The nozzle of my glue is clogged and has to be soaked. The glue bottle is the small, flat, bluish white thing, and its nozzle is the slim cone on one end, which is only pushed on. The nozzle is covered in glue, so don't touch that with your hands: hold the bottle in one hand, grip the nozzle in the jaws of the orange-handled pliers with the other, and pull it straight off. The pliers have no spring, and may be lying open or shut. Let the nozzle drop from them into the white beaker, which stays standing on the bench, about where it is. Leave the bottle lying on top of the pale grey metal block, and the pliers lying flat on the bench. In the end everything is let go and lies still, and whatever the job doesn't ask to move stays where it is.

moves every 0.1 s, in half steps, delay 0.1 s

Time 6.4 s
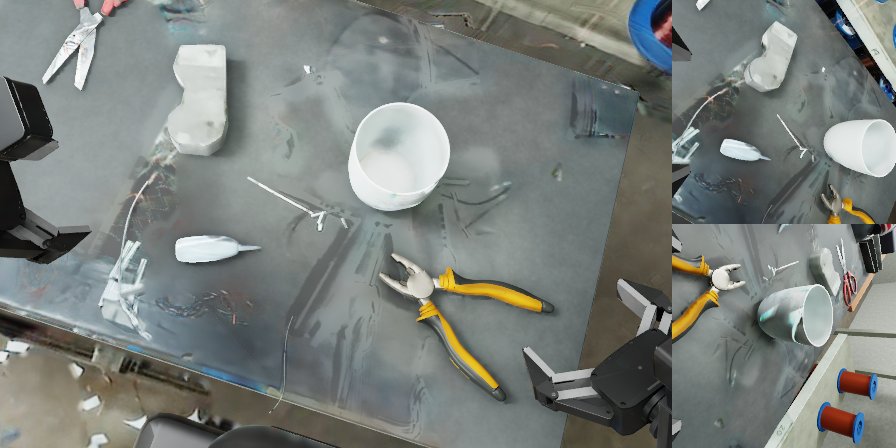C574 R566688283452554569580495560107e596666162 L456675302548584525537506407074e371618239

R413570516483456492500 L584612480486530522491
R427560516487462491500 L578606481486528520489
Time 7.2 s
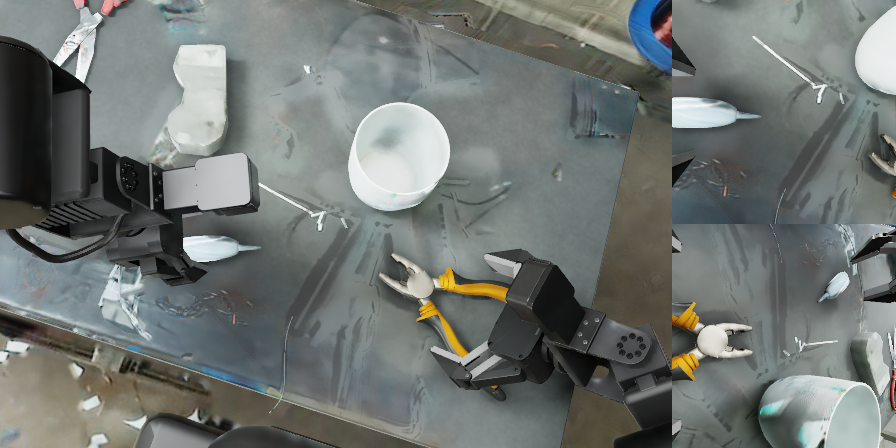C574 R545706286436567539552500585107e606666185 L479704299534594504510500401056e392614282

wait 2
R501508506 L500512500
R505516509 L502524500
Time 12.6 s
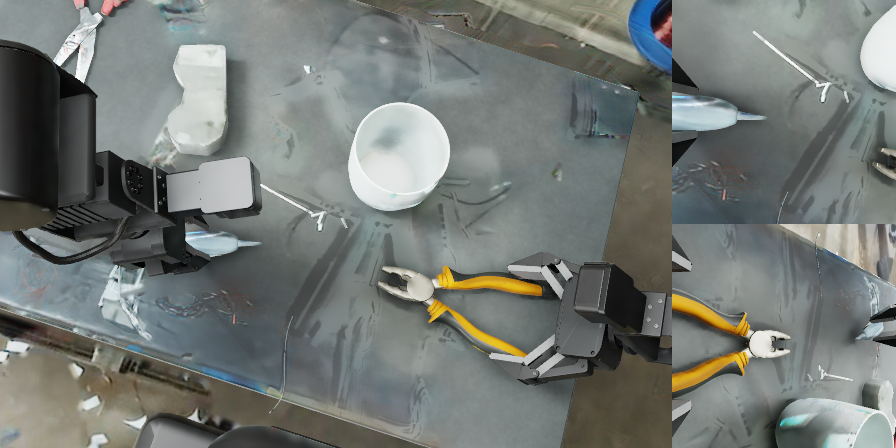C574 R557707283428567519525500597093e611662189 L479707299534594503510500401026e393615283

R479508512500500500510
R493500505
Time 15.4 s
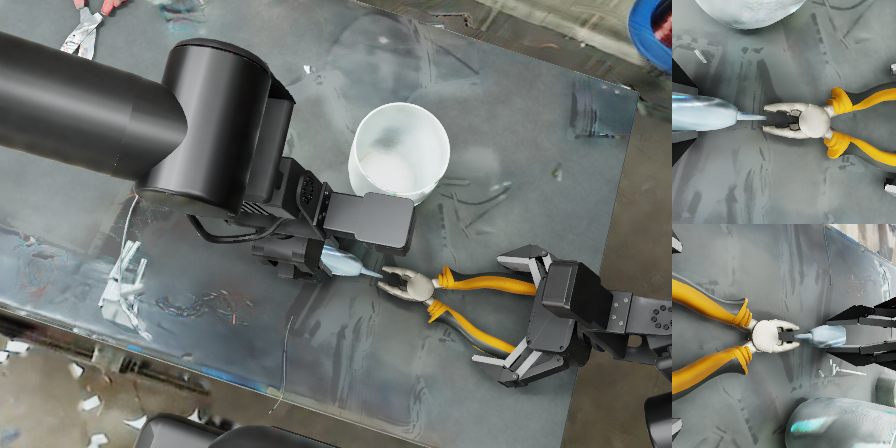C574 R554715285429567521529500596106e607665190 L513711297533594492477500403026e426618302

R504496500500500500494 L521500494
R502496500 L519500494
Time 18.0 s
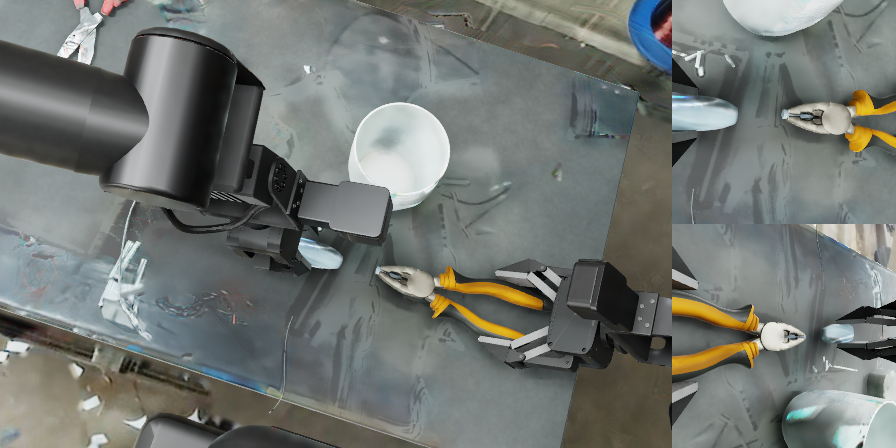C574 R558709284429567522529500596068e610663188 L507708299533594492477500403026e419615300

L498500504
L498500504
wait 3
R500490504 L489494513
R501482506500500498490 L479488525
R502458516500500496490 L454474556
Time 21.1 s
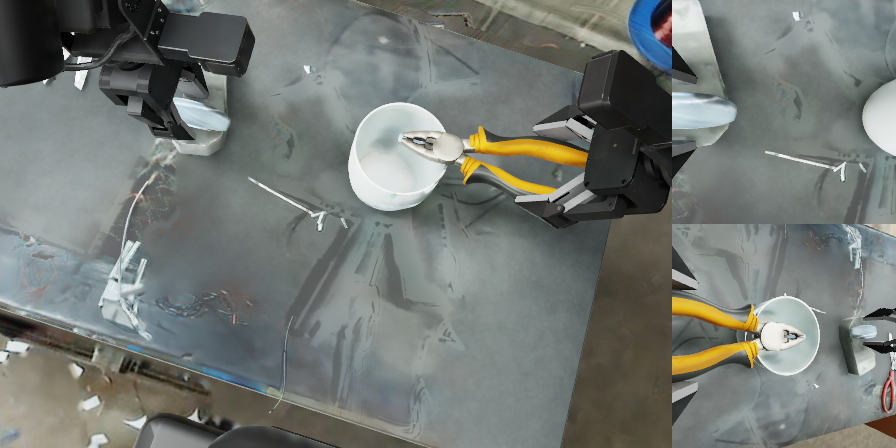C574 R560675312445582518529499596068e611650226 L476704335533594492477499403043e402611291

L559414487496502478494
L583402482495504470486
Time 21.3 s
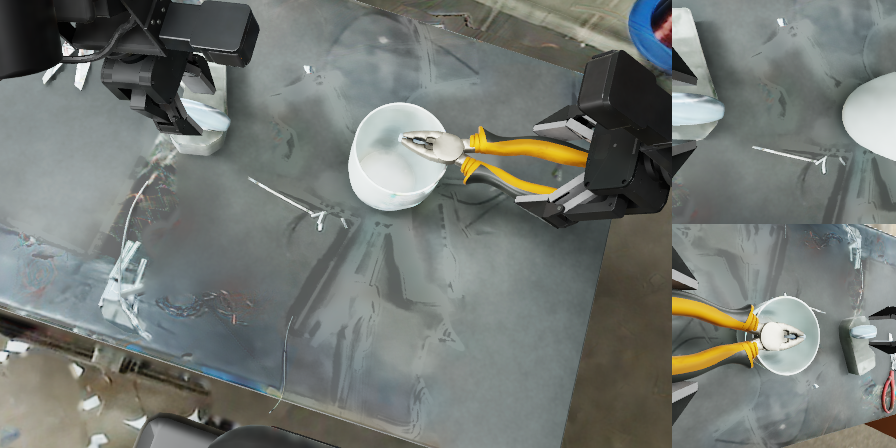C574 R560675312445582518529499596068e611650226 L480696334537592490476499403040e401610290

L594402479492504467489
L602410476492504465484
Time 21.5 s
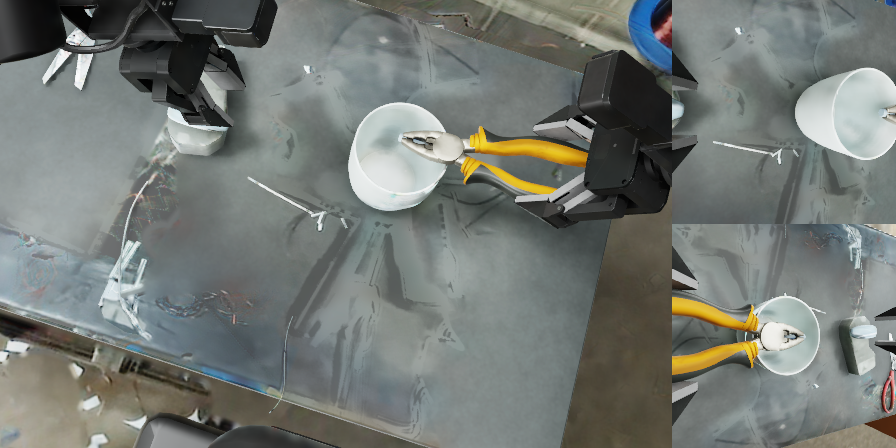C574 R560675312445582518529499596068e611650226 L487689332544589488475499403035e401608290

L608418474494504464489
L615440469493504471487
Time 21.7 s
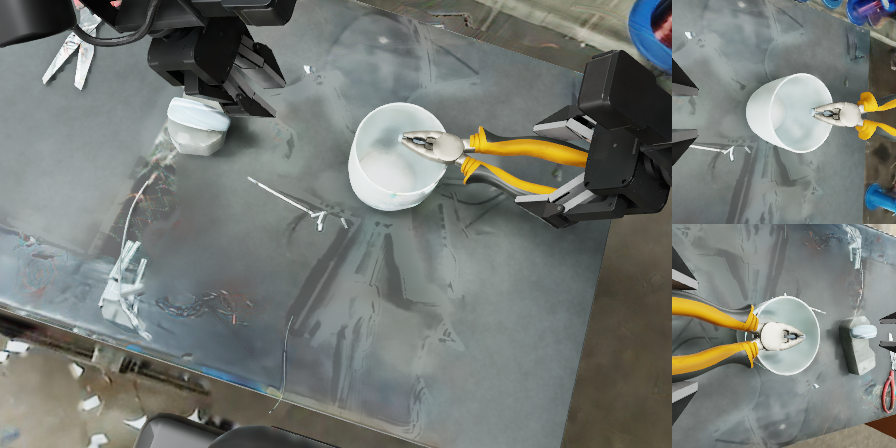C574 R560675312445582518529499596068e611650226 L500677329558580484474499403023e402608291

L623454466493506475492
L629470463496506478491
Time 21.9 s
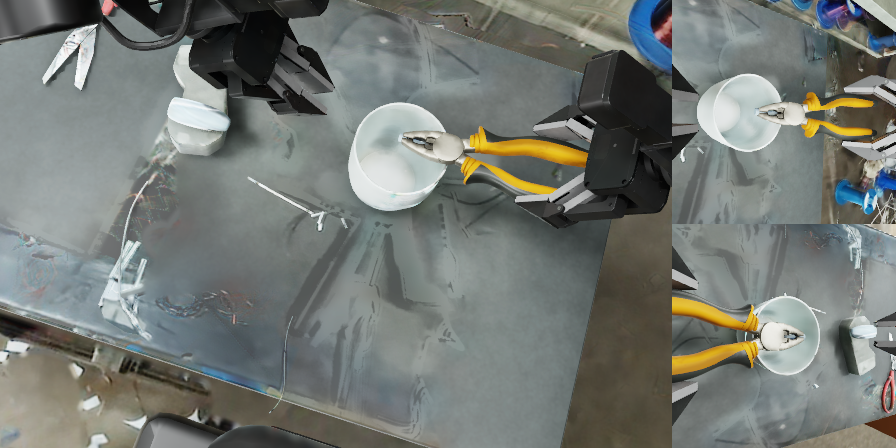C574 R560675312445582518529499596068e611650226 L512671326566573481473499404016e406608294

L630482461496504480494
L632488459494504481494
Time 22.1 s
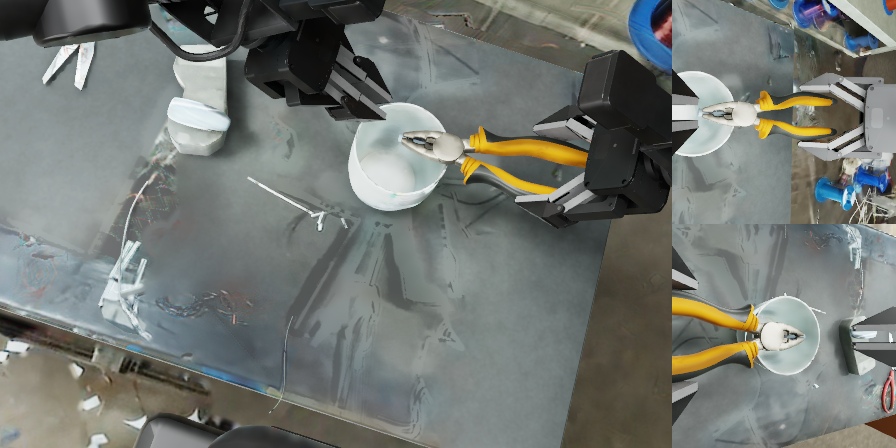C574 R560675312445582518529499596068e611650226 L525668323571567480472500404010e413609297

L630488459494504479500
L611500463494504485494
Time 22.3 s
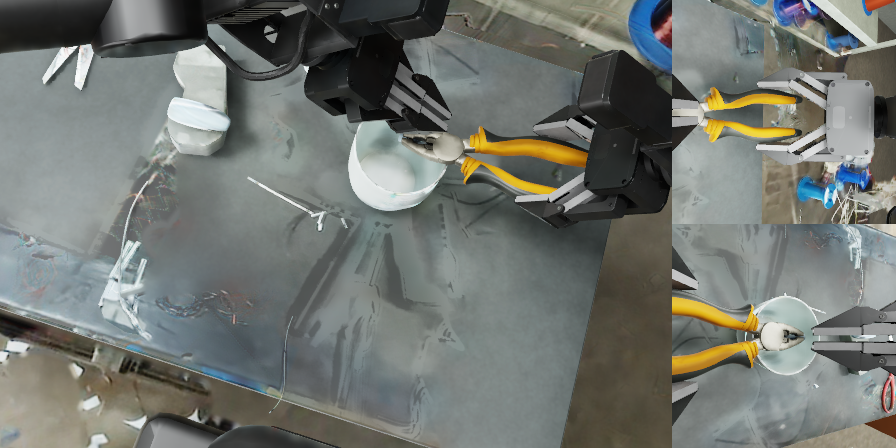C574 R560675312445582518529499596068e611650226 L539667319576561478471501404005e420612300

L589512470495504491500
L562518479
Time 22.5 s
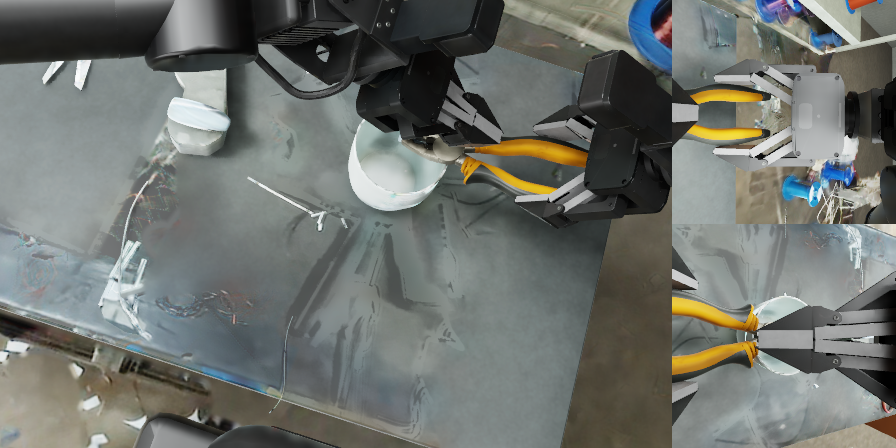C574 R560675312445582518529499596068e611650226 L549667316578557476470501405000e427614303

L543522485
L519512494
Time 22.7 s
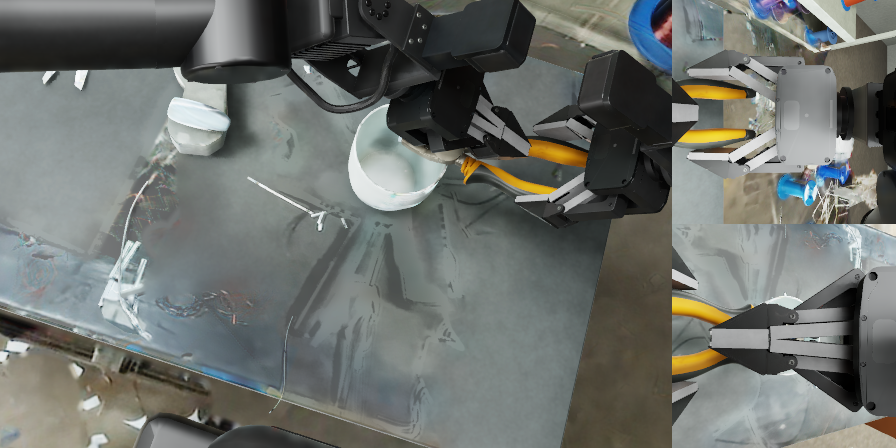C574 R560675312445582518529499596068e611650226 L555669314579556475470500405000e432616304

L506504497
hold
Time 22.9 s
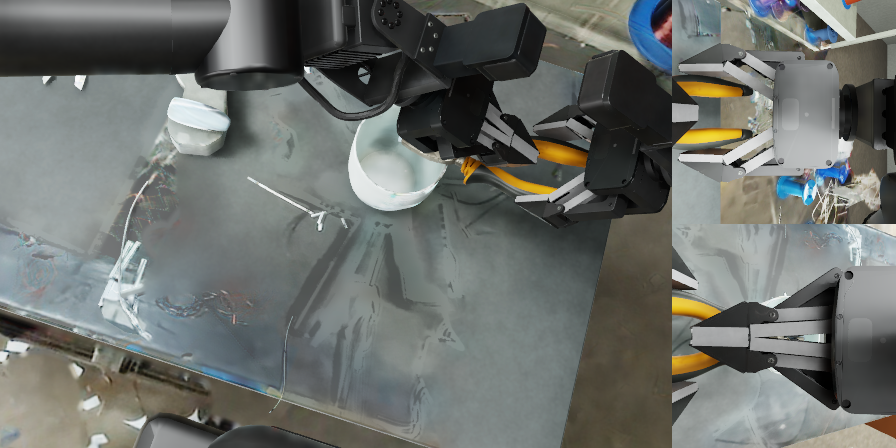C574 R560675312445582518529499596068e611650226 L557670313579556475470500405000e434617304

hold
L510504499
L518510496
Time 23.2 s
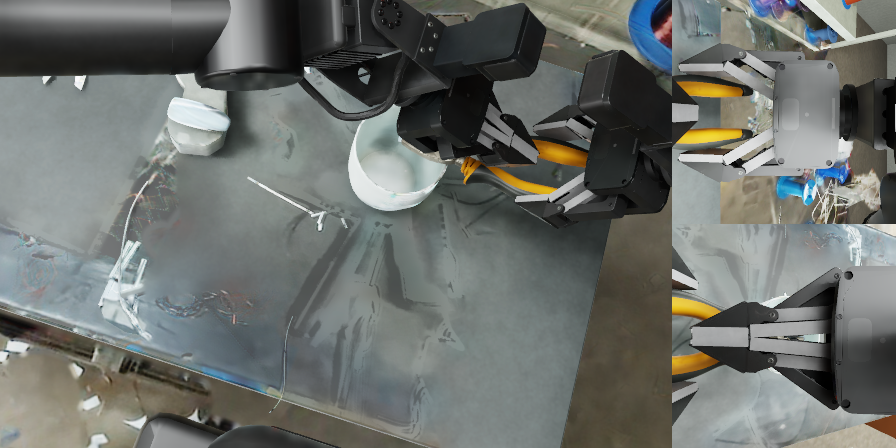C574 R560675312445582518529499596068e611650226 L557670313579556475470500405000e434617304

L523516489
L525518491500500498500
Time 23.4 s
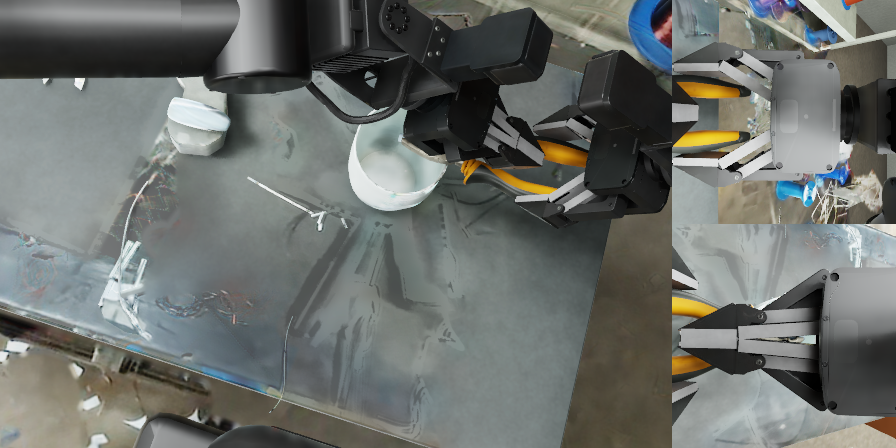C574 R560675312445582518529499596068e611650226 L559671312579556475470500405000e436618304

L523516491
L519514492
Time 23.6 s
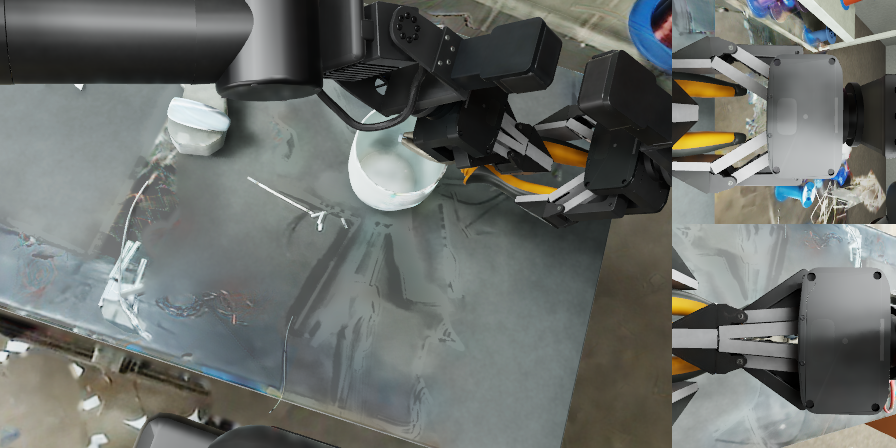C574 R560675312445582518529499596068e611650226 L561673312579555475470500405000e438619304

L511508495500500500540
L506502497500500500540
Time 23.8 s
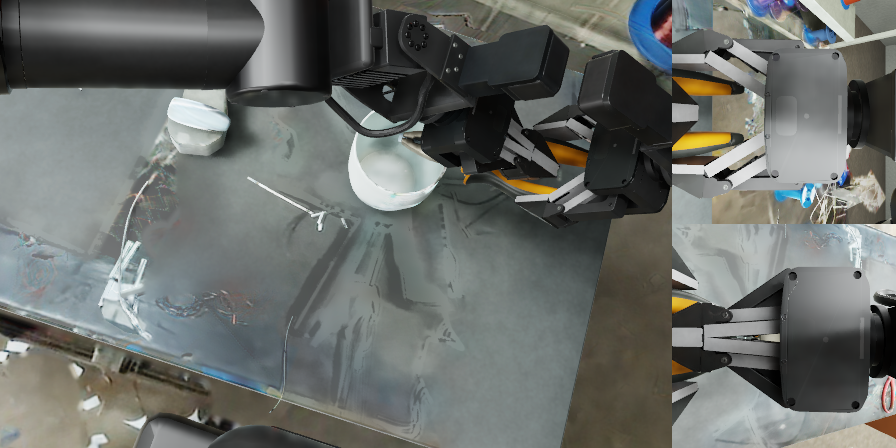C574 R560675312445582518529499596068e611650226 L563674311579555475470500405005e439620304

L502500502500500500540
R500500500500500500460 L500500500500500500533
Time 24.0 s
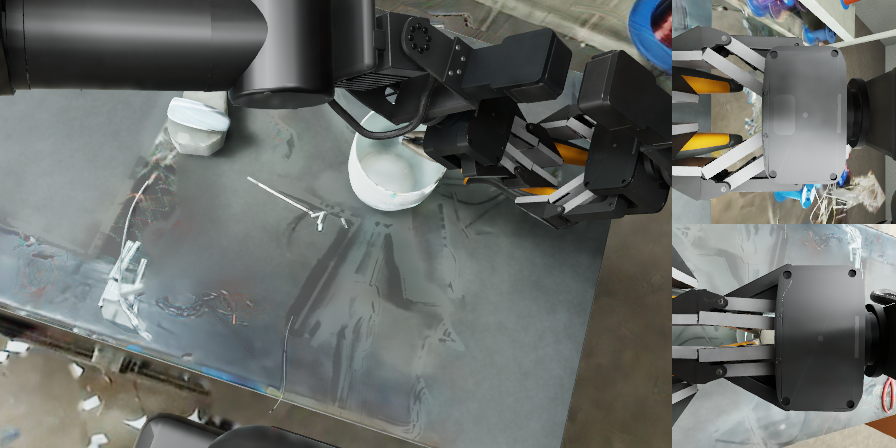C574 R560676312445582518529499596070e611650226 L563674311580555475470500405016e440620304

R500500498500500500460 L500500500500500500533
R500500498500500500460 L500500500500500500533
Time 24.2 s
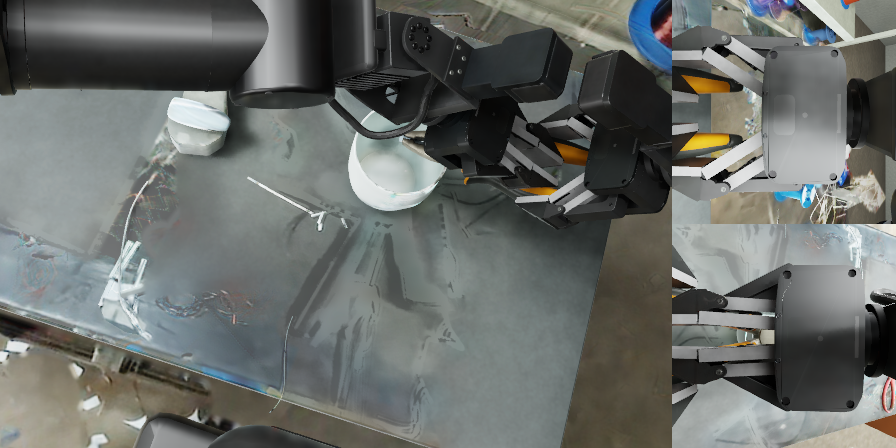C574 R560676313445582518529499596070e611650226 L563674311579555475470500405016e440620304

R498500500500500500507 L500500500500500500538
R498502500 L500498500500500500538
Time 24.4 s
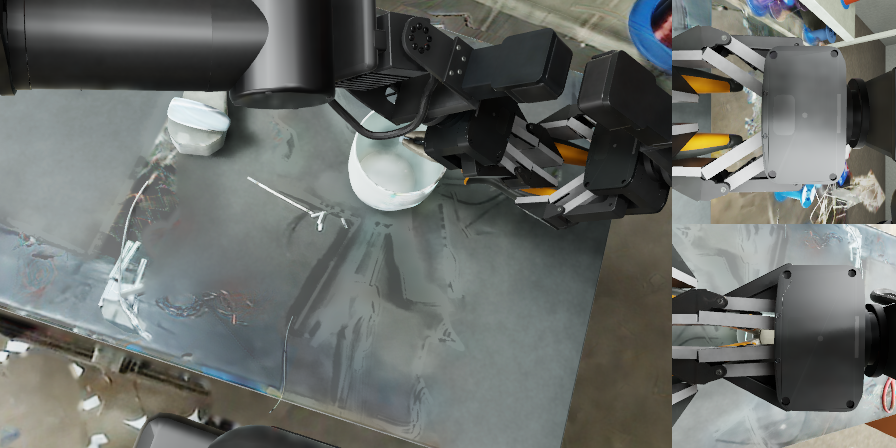C574 R560676312445582518529499596070e611650226 L563674311579555475470500405016e440620304

R496504500500500500514e504492502 L500498500500500500538
R496504500e504492502 L500498502500500500536
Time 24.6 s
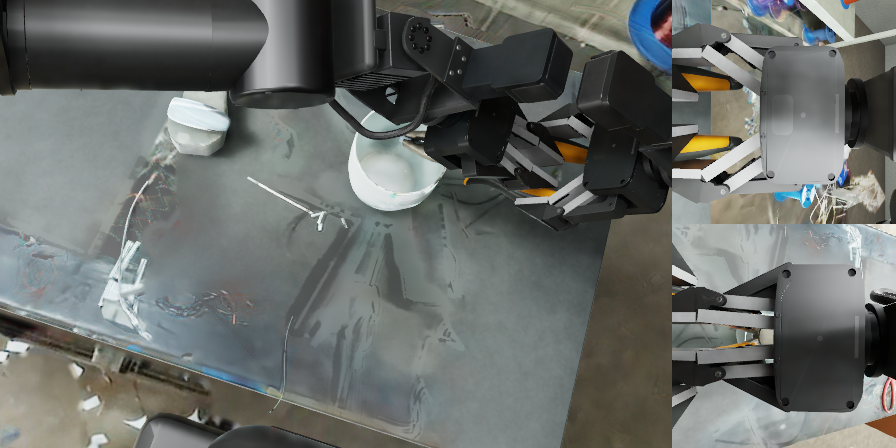C574 R559676313445581518529499596075e611650226 L563674311579555475470500405020e440620304

R498504500 L500498500500500500532
R500504500500500498493 L498498502500500500527
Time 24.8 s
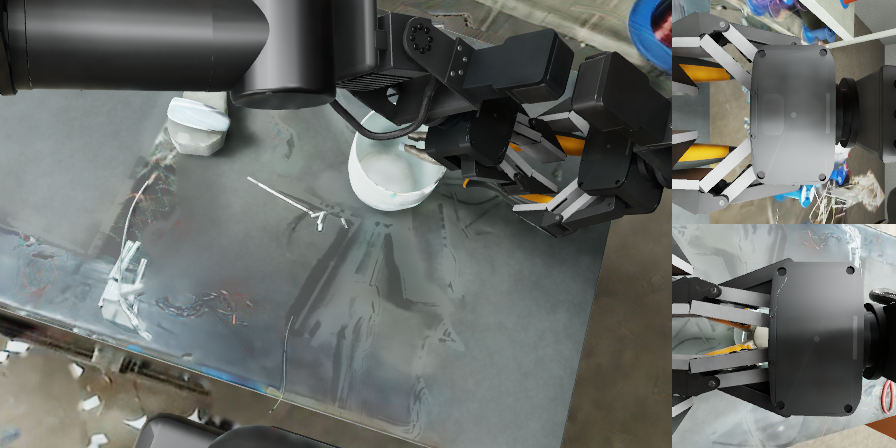C574 R559676313445581518529499596086e611649226 L564674310580555475470500405028e440620304

R500506502 L498498502500500500525
R498508502 L498498502500500500525
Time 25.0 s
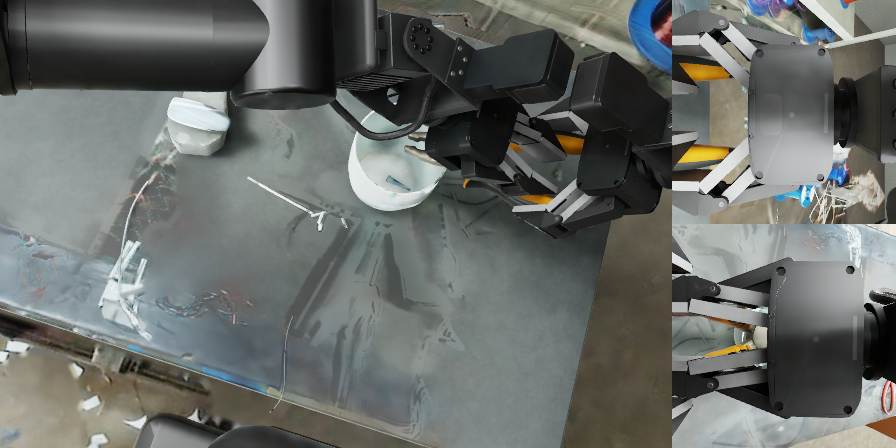C574 R558677313445582518529499596087e611649226 L564674310579555475470500405029e440620304

R500506502 L500496502500500500525
R502504500500500500507 L502496502500500500525
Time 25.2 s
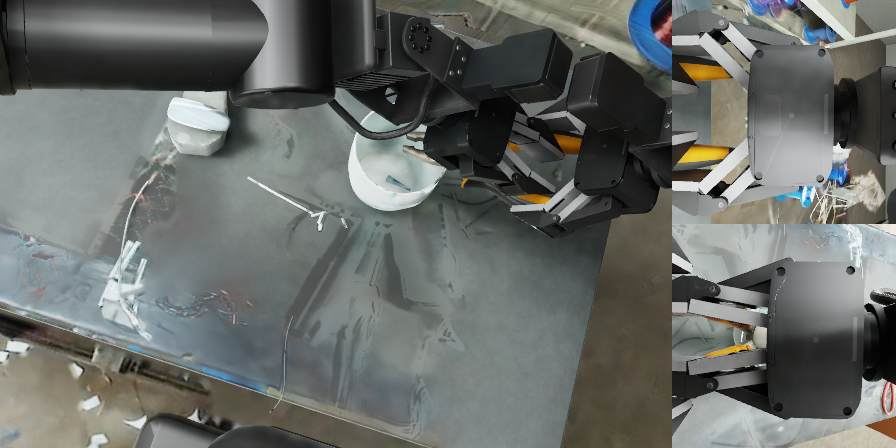C574 R558677313445582518529498596087e611649226 L563674311579555475470500405029e440620304

R502504500 L502496500500500498525
R502506500 L502496500500500498525
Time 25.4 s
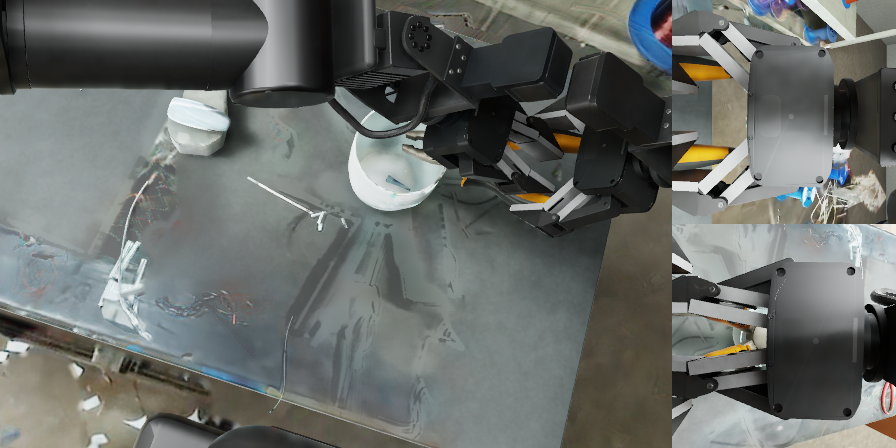C574 R558677313445582518528498596087e611649226 L563674311579556475470500405029e440620304

R502504498 L502496500500500498525
R502504498 L502498500500500500525
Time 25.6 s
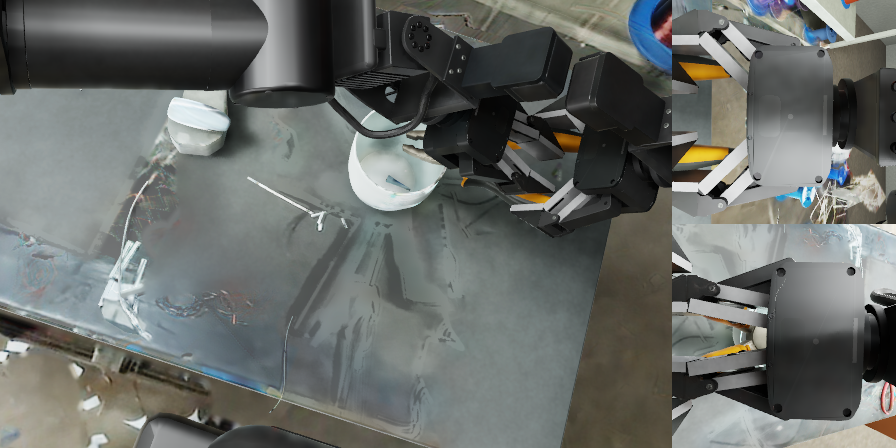C574 R558677313445582518528498596088e611650226 L563674311579555475470500405030e440620304

R502504498 L502498500500500500524
R502504500 L502498500500500500524
L502496500500500498524
L500496500500500498524
R504498500498500500490 L500496500500500500505
R506494499 L500494500500500500505
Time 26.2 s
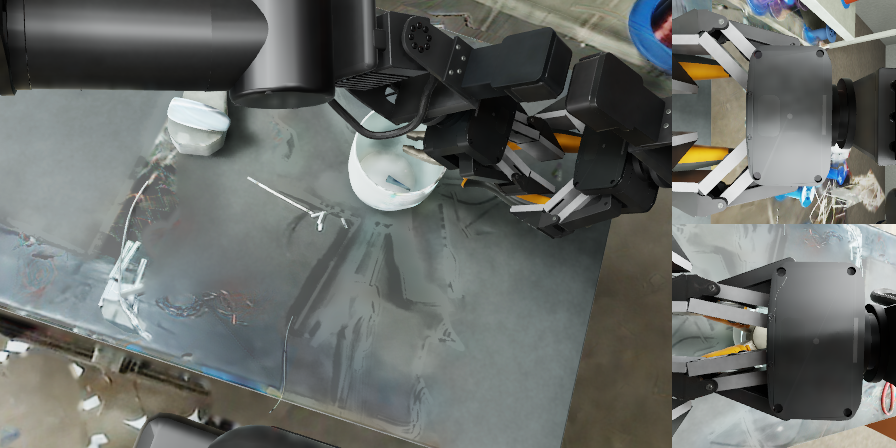C574 R558677313445582518528498596088e611649226 L563674311579555475470500405030e440620304

R504494500 L498492502502500500506
R502494500500502500460 L498494502502500500507
